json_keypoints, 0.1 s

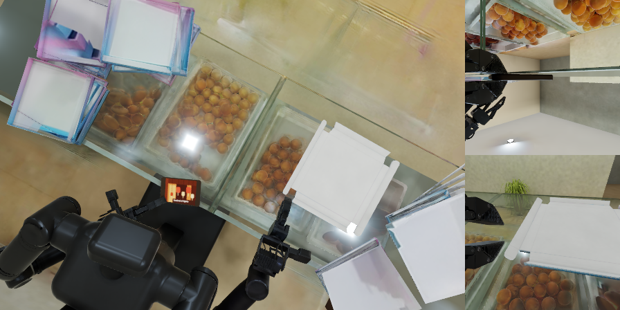R 350 -393 111, 78 5 -62, -62 -9 -78, 25. L 120 38 6, 79 -61 0, 0 0 100, 10. Camera 363 -149 1325, 4 2 -100, 47 -88 0
{"right": {"points": [256.4, -398.4, 185.4, 364.0, -390.8, 128.3, 335.9, -394.8, 92.8]}, "left": {"points": [24.9, 111.8, 6.3, 119.6, 38.2, 21.4, 119.6, 38.2, -8.6]}}

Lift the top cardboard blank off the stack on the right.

{"right": {"points": [233.2, -450.8, 199.6, 342.1, -458.9, 145.1, 315.2, -457.7, 109.5]}, "left": {"points": [24.7, 111.9, 6.1, 119.5, 38.2, 16.1, 119.5, 38.2, -3.9]}}
